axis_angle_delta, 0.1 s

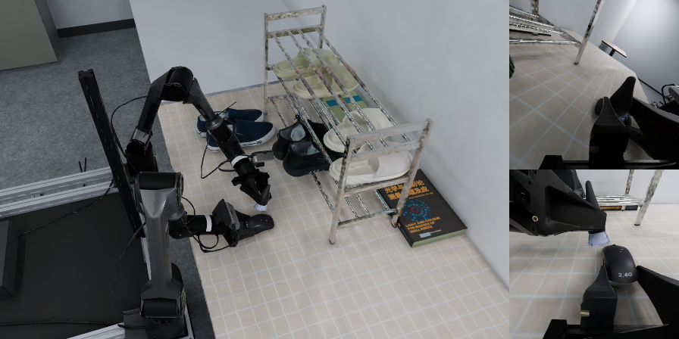R 270 -64 20, 91 3 -40, 3 -100 0, 51. L 330 -15 77, 25 -93 -28, -83 -35 44, 35. Camera 81 -788 1037, 19 67 -72, 96 -28 0

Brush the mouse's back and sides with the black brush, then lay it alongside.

right rotation: -0.07 0.88 -0.48 0.1; gripper: 1.1
left position: -0.3 0.0 -0.2; rotation: 0.26 0.79 -0.56 0.7; gripper: 0.0
